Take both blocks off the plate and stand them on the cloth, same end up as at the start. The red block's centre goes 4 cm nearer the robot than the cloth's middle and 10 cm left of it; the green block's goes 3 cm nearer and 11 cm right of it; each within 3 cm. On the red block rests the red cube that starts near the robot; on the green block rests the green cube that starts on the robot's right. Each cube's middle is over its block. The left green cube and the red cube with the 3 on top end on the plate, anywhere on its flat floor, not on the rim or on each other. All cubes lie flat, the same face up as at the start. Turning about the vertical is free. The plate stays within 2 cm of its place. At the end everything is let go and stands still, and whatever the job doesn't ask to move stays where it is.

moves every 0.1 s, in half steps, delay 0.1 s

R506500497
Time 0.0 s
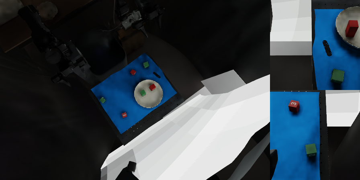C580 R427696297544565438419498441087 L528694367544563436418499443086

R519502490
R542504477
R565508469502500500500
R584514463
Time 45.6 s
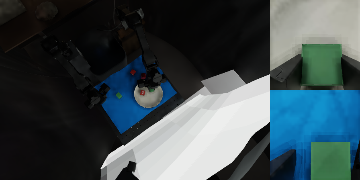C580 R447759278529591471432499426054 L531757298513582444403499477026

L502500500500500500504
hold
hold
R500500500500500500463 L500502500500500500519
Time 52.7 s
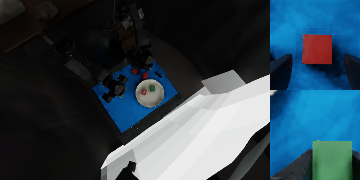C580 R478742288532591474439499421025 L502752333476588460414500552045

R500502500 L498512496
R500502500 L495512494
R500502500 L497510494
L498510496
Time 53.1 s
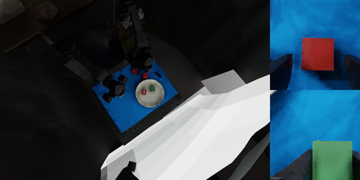C580 R478743288532591474439499421025 L501754332476588460415500552045

R500502500 L500510496
L500508496
L498508498
R500502500 L498508496
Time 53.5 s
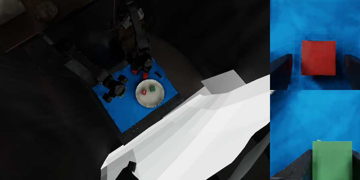C580 R478743288532591474439499421025 L501755331476588460415500552045

L500510496
L500510496
R500502500 L500508496
R500502500 L500508496
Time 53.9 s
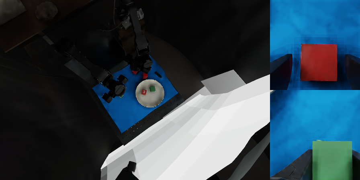C580 R478743288532591474439499421025 L501757330476588460415500552045

L500510498500502500500
L500508498
L498504500
hold
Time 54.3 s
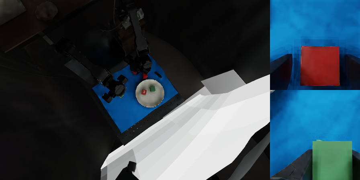C580 R478744288532591474439499421025 L500758330475588460415500553045

hold
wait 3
R500500498500502498529 L500500500500500500472
R502500500500500498529 L500500500500500500472
R500500500500500500521 L500500500500500500486
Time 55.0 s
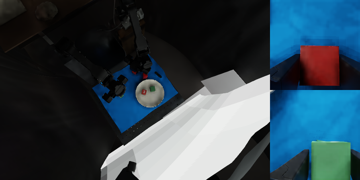C580 R478744288533591474439499421053 L500759330475588460415500553025

L500500500500500500493
L500500500500500500493
L500500500500500500493
R500490500 L500486500
R500476500 L500474500
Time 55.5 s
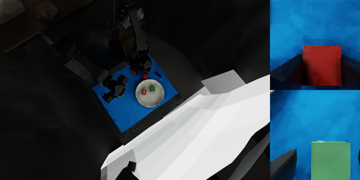C580 R478743288533591474439499421053 L500758330475588460415500553025

R500470500 L500468498
R498470500 L500468500
R498468500 L500468502
R498474500 L502472500
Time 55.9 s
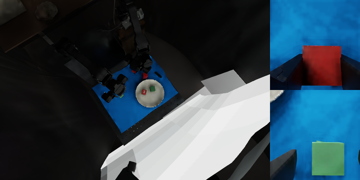C580 R478737288532591474439499421053 L500752330475588460415500553025

R500474502 L500474500
R500472502 L500472500
R500470500 L500468502
R500472500 L500468500
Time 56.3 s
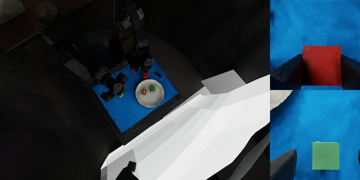C580 R478731288533591474439499421053 L500747330475588460415500553025

R498472500 L500466500
R498474500 L500470500
R500486500 L500484500
L500494500
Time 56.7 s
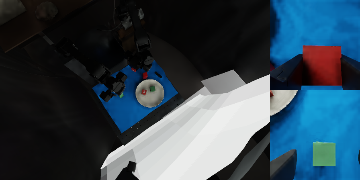C580 R478726288533591474439499421053 L500742330475588460415500553025

hold
hold
hold
L523496489500488500490
L573486466500460500490
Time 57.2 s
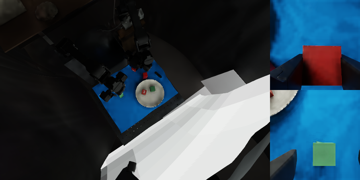C580 R478727288533591474439499421053 L501741329476588460414500552025

L615480451500436502490
L602480461498444502490
L551492484500474502490
L510500497
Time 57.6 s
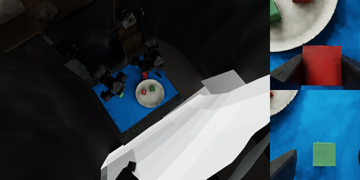C580 R478727288533591474439499421053 L519738322490588454402500520025

hold
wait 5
L500506500
L502510500
L500510500
